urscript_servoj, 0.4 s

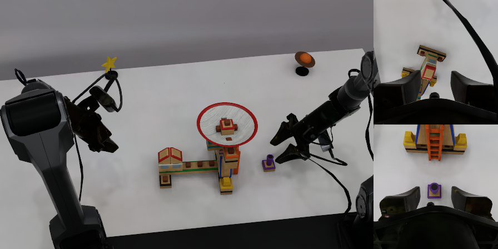R joints -6 118 -46 64 45 31, 290 -183 68, 1 64 -76, 100 0 1, 53. L joints 14 93 -50 -39 59 105, 279 257 179, 12 -54 -84, 94 33 -8, 43. Camera -489 151 1047, 68 -7 -73, -11 -99 0
servoj([-0.1121, 2.0673, -0.8082, 1.1188, 0.7859, 0.5392]) # right
rq_move(118) # right
servoj([0.2368, 1.6282, -0.8739, -0.6792, 1.0273, 1.8406]) # left
rq_move(144) # left

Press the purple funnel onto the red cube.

servoj([-0.1082, 2.0756, -0.8007, 1.1319, 0.7780, 0.5366]) # right
rq_move(117) # right
servoj([0.2362, 1.6288, -0.8644, -0.6793, 1.0281, 1.8429]) # left
rq_move(142) # left
